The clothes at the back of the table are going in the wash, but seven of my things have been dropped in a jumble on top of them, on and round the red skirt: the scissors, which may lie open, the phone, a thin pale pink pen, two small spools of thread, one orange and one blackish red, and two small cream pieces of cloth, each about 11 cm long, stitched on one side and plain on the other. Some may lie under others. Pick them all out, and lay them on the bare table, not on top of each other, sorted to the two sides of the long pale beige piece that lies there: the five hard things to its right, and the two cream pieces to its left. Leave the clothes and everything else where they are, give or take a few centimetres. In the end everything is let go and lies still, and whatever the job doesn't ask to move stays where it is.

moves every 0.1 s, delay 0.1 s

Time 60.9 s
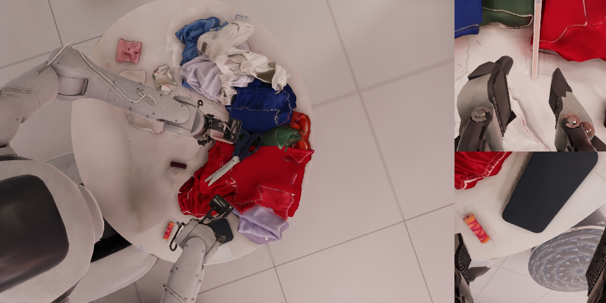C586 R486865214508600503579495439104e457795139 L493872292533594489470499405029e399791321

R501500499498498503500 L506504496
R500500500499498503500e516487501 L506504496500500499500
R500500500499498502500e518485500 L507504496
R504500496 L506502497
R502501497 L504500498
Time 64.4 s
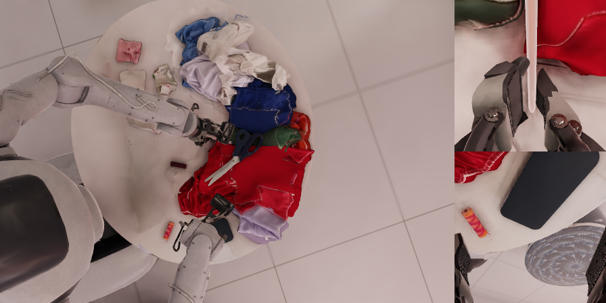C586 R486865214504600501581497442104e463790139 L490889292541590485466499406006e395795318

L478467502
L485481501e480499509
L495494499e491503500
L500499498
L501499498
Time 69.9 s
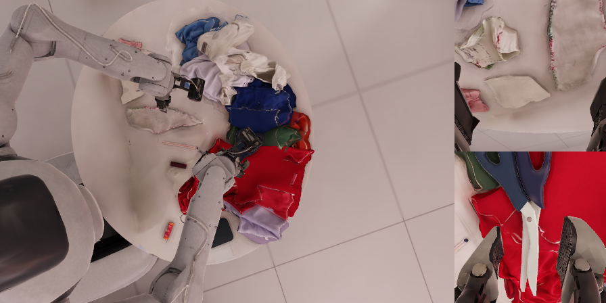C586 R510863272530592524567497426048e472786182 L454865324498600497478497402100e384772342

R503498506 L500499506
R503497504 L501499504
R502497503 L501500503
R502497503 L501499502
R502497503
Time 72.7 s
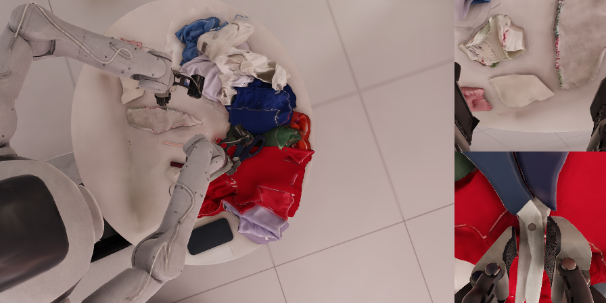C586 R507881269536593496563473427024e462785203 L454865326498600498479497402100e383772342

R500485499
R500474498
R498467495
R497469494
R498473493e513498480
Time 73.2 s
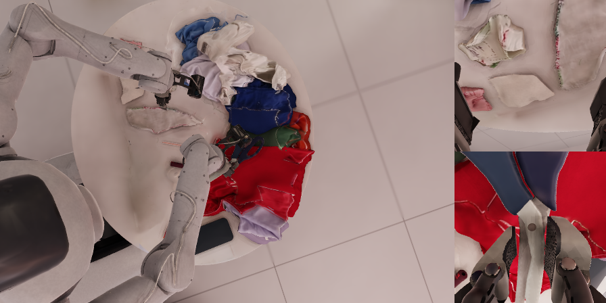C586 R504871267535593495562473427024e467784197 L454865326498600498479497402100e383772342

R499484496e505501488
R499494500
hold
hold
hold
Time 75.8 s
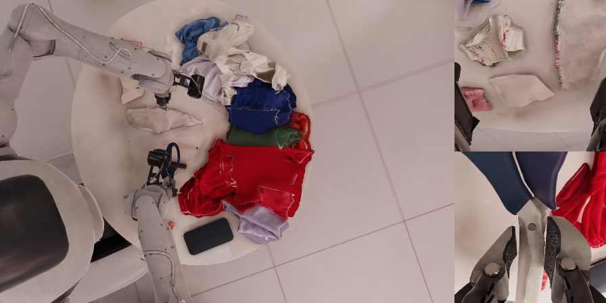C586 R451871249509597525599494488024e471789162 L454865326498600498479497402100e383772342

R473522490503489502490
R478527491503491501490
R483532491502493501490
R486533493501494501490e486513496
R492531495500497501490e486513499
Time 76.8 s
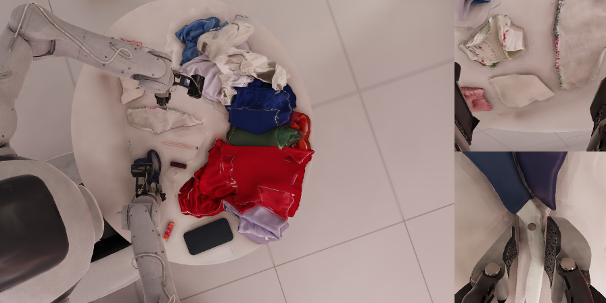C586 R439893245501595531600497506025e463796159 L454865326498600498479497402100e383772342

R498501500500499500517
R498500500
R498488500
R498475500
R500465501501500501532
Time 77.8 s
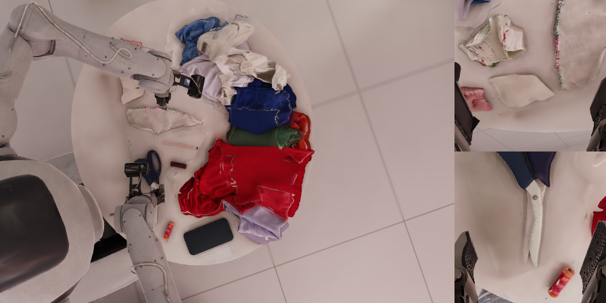C586 R438873245500595531600497508096e468791156 L454865326498600498479497402100e383772342

hold
hold
hold
hold
hold
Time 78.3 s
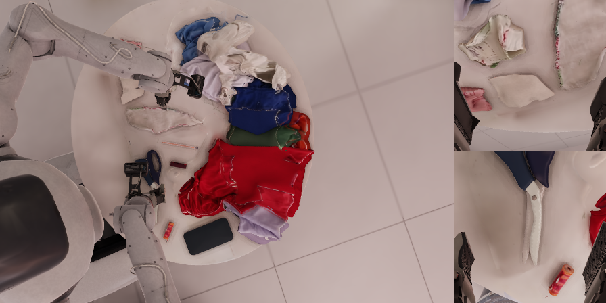C586 R438872245501595532600497507099e468791155 L454865326498600498479497402100e383772342

hold
hold
hold
hold
hold
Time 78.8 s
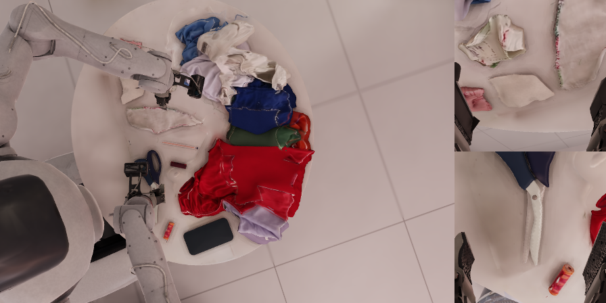C586 R438872245500595531600497507099e468792155 L454865326498600498479497402100e383772342

hold
hold
hold
hold
hold
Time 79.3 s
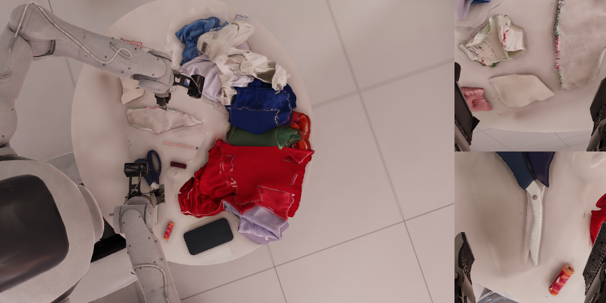C586 R438872245500595531600497507099e468792155 L454865326498600498479497402100e383772342

done
